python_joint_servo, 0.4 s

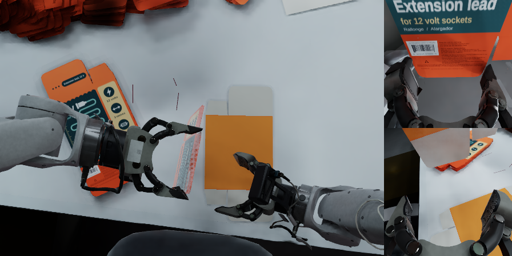R joints -3 -60 -69 -87 -18 -7 -58, 302 -53 115, 16 96 -22, 97 -20 -16, 112. L joints -20 -34 41 -117 -148 25 -31, 301 8 384, -6 -99 -14, 100 -7 5, 95. Camera 193 -2 1316, 17 2 -98, 13 -99 0
right.servo_j([-0.046, -1.039, -1.202, -1.524, -0.315, -0.129, -1.017])
right.gripper.move(0.112)
left.servo_j([-0.351, -0.601, 0.717, -2.038, -2.588, 0.431, -0.550])
left.gripper.move(0.095)

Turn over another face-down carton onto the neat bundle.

right.servo_j([0.213, -0.919, -1.252, -1.980, 0.128, 0.079, -0.548])
right.gripper.move(0.113)
left.servo_j([-0.445, -0.606, 0.762, -1.967, -2.299, 0.594, -0.401])
left.gripper.move(0.080)
